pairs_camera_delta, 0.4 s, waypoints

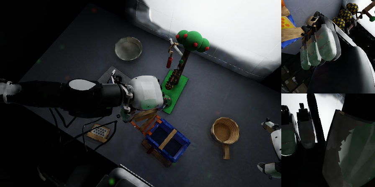R 369 154 536, -29 8 95, -19 97 -13, 95, tips 29 132 73, 30 10 82, 22 75 8, 38 73 -4, 53 71 -16. L 10 59 586, 14 70 70, 94 -32 13, 83, tips 22 -126 81, 23 -19 85, 19 -74 16, 36 -73 4, 52 -73 -8. Camera 740, 0 -37 -93

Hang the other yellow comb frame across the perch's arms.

R: position x=+2 y=-1 z=-1 rotation rx=+0.2 ry=+0.0 rz=+0.0 | L: position x=-14 y=-10 z=+11 rotation rx=+2.2 ry=-0.9 rz=+0.9 grip=-17 thumb thumb_x=+0 thumb_y=+0 thumb_z=+0
